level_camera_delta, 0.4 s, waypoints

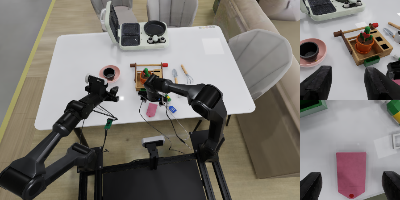R 11 822 456, 2 99 11, 96 2 -28, 71. L -185 650 441, 33 51 79, 92 0 -38, 38. Camera 885, -1 87 50, 100 1 0

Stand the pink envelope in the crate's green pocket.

R500500500500500500501 L500506503500500501501
